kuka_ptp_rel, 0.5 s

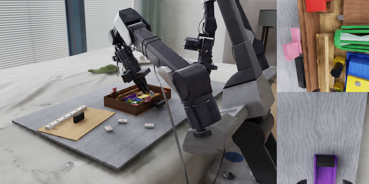R joints 32 96 -22 -13 -2 118, 177 -193 84, 0 25 -97, -100 2 1, 41. L joints -34 140 -130 70 -12 -121, 319 52 82, -41 -24 -88, 91 -4 -41, 12. Camera -256 941 436, 54 -78 -32, -82 -57 0

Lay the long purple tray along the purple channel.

R: PTP_REL {A1 -3.34, A2 10.07, A3 6.68, A4 -17.41, A5 1.34, A6 -0.90}
R: GRIP(41.6)
L: GRIP(11.3)
